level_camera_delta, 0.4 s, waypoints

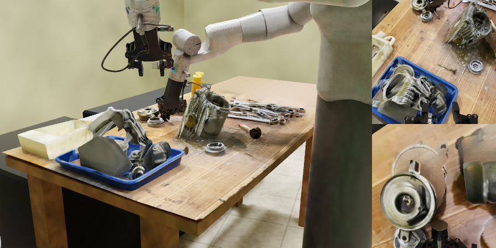R -67 361 1235, -28 96 7, 84 20 50, 6. L -71 131 808, 1 74 67, 100 -1 -1, 36. Camera 373, 0 30 96, 100 0 0

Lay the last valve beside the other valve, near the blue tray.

R494447435501479501494 L500500500500500500499
